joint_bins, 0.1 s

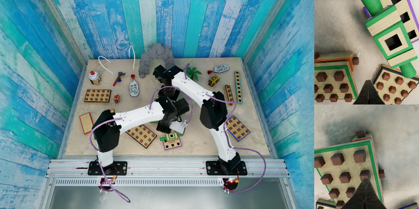R joints 40 130 122 -79 1 62, 350 -15 102, 5 3 -100, -38 -92 -4, 0. L joints -61 106 89 -71 -5 47, 185 4 108, 8 1 -100, -95 31 -7, 0. Camera -152 25 943, 49 2 -87, 0 -100 -2

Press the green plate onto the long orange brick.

128 129 129 127 128 128 0 128 128 128 128 128 128 0
